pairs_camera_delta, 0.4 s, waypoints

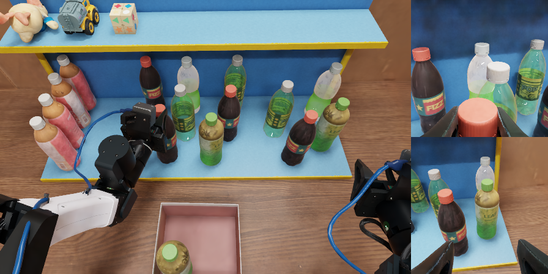R 314 56 516, 8 -63 77, 100 6 -6, 51. L -114 -60 678, 30 -79 54, 95 24 -18, 29. Camera 741, -1 -56 -83

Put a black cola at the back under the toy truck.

R: position x=+0 y=+0 z=+0 rotation rx=+0.1 ry=+0.0 rz=-0.2 grip=+1 | L: position x=-82 y=-73 z=-12 rotation rx=+5.2 ry=-4.0 rz=-7.6 grip=-29
